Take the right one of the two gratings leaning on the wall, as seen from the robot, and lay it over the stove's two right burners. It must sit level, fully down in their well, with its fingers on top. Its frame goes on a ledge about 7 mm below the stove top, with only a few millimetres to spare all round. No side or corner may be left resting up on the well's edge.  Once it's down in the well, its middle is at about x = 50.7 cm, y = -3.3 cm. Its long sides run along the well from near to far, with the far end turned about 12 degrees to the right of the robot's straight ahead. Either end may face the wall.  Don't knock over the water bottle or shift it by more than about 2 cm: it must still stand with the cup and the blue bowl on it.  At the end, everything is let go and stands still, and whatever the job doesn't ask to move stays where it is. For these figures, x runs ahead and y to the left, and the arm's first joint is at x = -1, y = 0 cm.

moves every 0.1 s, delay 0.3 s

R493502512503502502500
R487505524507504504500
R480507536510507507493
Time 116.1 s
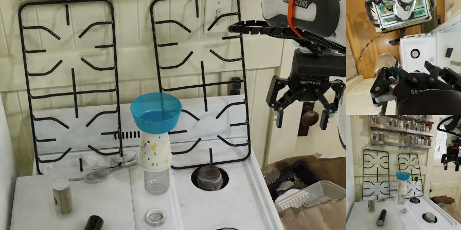C536 R565672470493597478400492496086e573587367

R475508541510508508493
R474509543510509509495
R474508545510509509500
R474507546510509508500
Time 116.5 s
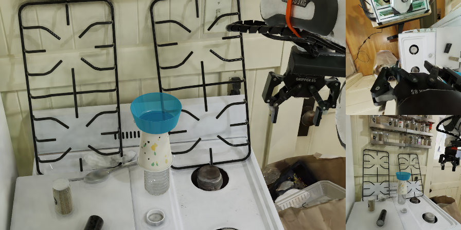C536 R560673480487598488401486499079e572586369

R475506547510509508500
R474504548510509508493
R474503549510509509493
R475503549510509509495
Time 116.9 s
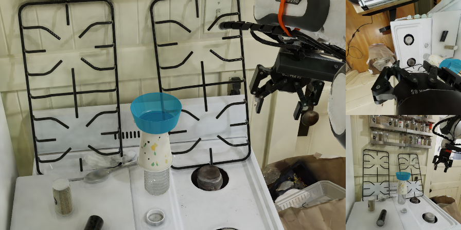C536 R553676491479598498402479503079e571586373

R475503550511509508500
R475503551511509508500
R474503550510509508500
R474504550511509509493
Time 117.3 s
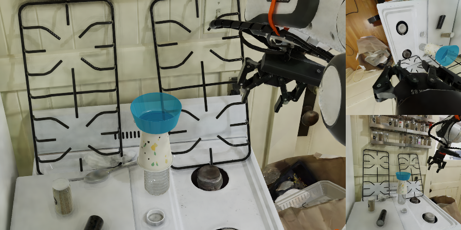C536 R545678505471595513405470509072e569587380

R474505551511509509493
R475505551512508509495
R475507551513508509500
R476507550513508509500
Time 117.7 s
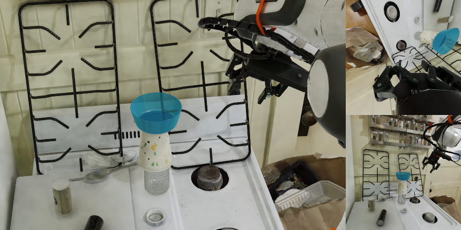C536 R539679517466591525409462514065e567588385

R478507546512507508500
R485505534509504505500
R487504529509504505500
R489503527509504505500
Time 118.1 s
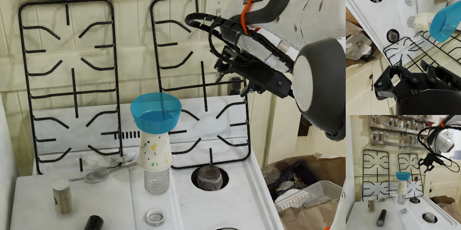C536 R531683530460583540414451517065e564589393

R489502525509505506500
R490503523508504505500
R491503520507503504500
R493501518507503503500
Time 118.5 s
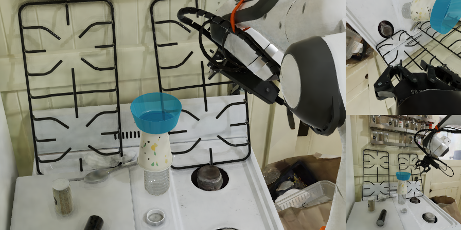C536 R528684535459578547417446517065e562591397

R494501517507503503500
R494501516507503503500
R494502515507503503500
R495502515506503502500
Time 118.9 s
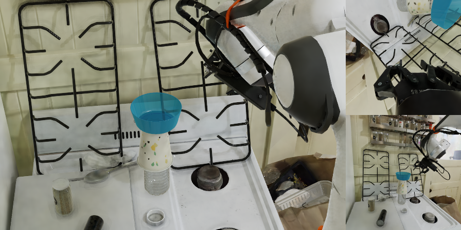C536 R526686539457573553421441517065e560592400

R497501513505502501500
R499499511503501501500
R500498509
R501497508
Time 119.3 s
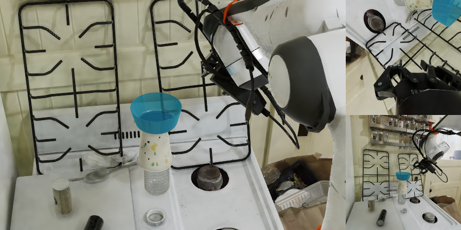C536 R525687541457570557422439516065e559593402

R501497508
R501497508
R501498507
R500499505
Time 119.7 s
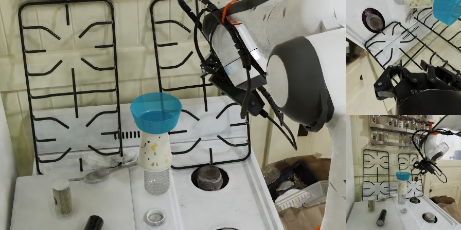C536 R525687541457570557423439516065e558593403

R500500503
hold
hold
hold
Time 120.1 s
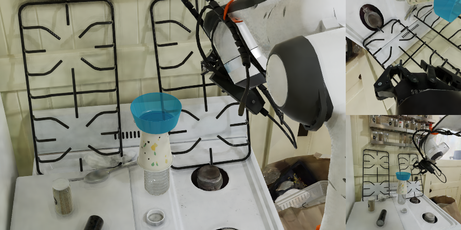C536 R525687543457569558423438516065e558593403

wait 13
R493506504
R488512509501500500500
R485516513
R485517515
R488517517
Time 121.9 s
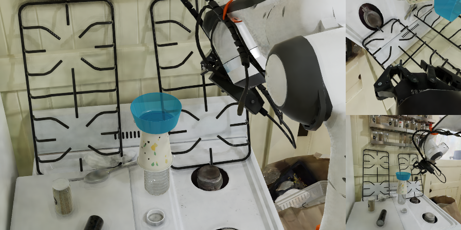C536 R523687543456568559423438515065e558594405

R490514516
R492512515
R492510514
R493509513
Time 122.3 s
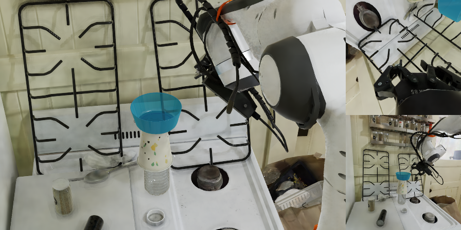C536 R520692546456568558423438515065e556596408

R493508512
R493509512
R494507510
R495506508
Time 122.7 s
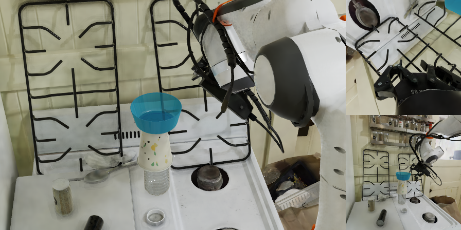C536 R519694548456568558423438515065e555598411

R496504507
R496503506
R497502505
R497502505
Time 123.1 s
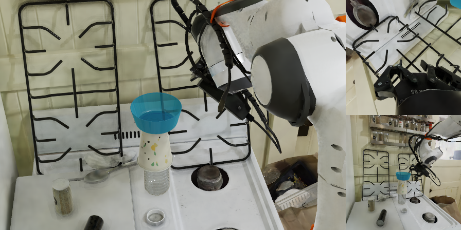C536 R518695549456568558423438515065e555599412

R497502504
R498502503
R499501501
R500500500
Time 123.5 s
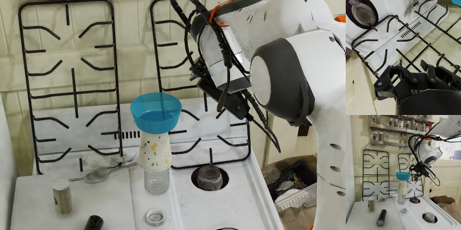C536 R518695550457568559423438515065e554599413

R501500500
hold
hold
R501499499500500500460
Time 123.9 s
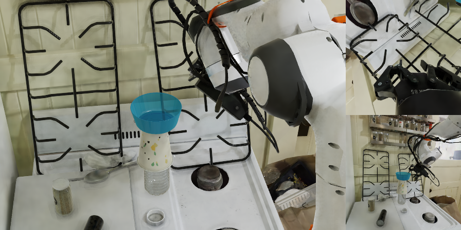C536 R517696551457568559423438515065e554600414

R501499499500500500460
R501500499500500500460
R501500499500500500460
R501499499500500500460
R500499500500500500465
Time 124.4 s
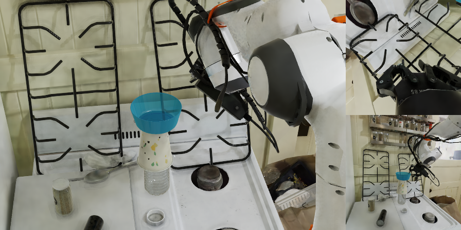C536 R517696551457568559423438515043e554600414

R500499500500500500465
R500499500500500500465
hold
hold
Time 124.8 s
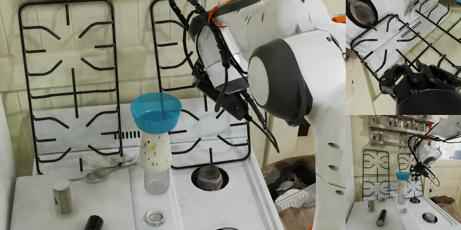C536 R517696551457568559423438515035e554600414

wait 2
R500490499
R499482499
R499474498
R499466498502500500490
R499463498
R498461498503500502490
R502464493501500502490
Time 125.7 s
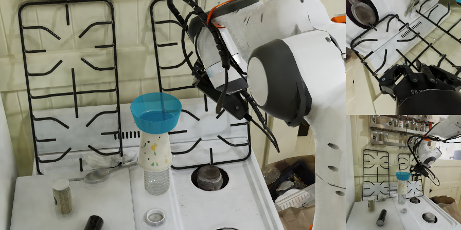C536 R518695550458569559422439515035e554599413

R506467488499500502490
R515471475494500501490
R522473464490500501490
R518474466492500501490
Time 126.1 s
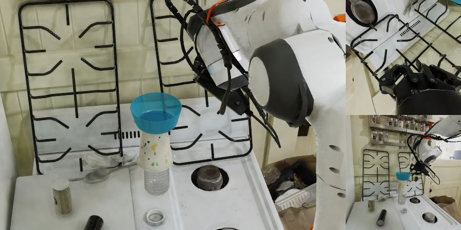C536 R519691550458569559422440516035e555598410

R519475460491500502490
R518478455489500502490
R520481450486500501490
R516481457489500501490
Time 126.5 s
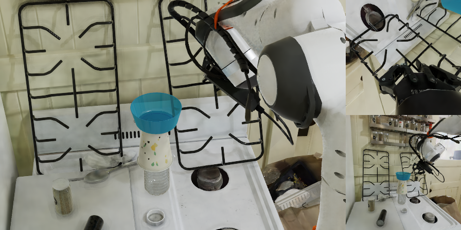C536 R526690543459575552421442522035e558595405

R516484456488501501490
R515488454487501501490
R517493450485501501490
R514491458489501501490
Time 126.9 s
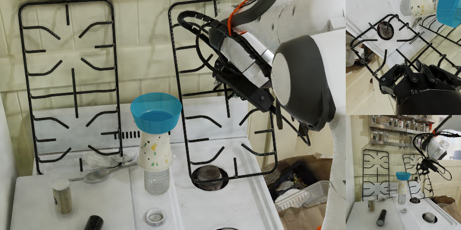C536 R532691533460582542421446529035e561592399

R514494458488501500490
R514497457486501500490
R514502454484501500490
R513507454482502499490
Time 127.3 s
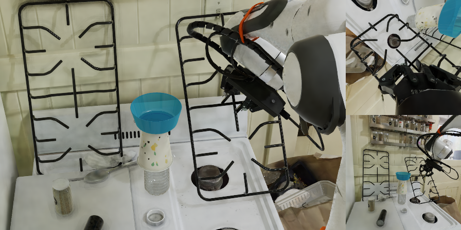C536 R536695522461587530421452537035e564590395

R511511455482502499490
R509512458482502499490
R505516462482502499490
R504521466481502498490
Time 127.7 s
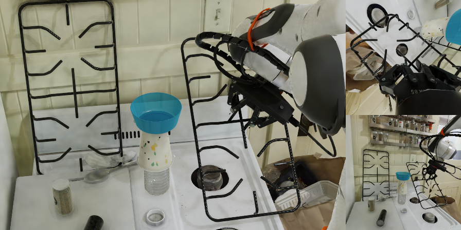C536 R540703510462591514420460545035e565590395

R503522471482502497490
R500527476481502497490
R497529480480502497490
R495527485480502497490
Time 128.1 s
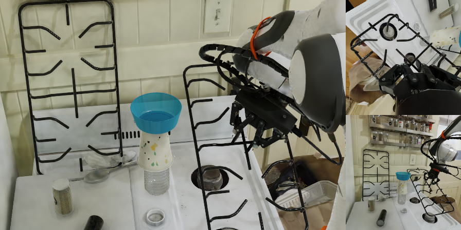C536 R540711501462593499420468551035e564591397

R490529492480501497490
R486529496480501497490
R483527499481501497490
R485518501485501497490
